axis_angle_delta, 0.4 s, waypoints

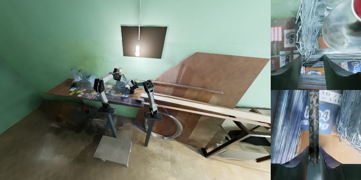R 319 46 74, 0 65 -76, 97 18 16, 19. L 409 246 243, 79 3 -61, -11 -98 -19, 40. Camera -632 -168 934, 77 11 -63, 14 -99 0

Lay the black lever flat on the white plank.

right position: 0.5 0.7 2.8; rotation: 0.70 -0.71 0.09 4.1; gripper: 0.0
left rotation: -0.77 0.13 -0.63 0.1; gripper: 3.9
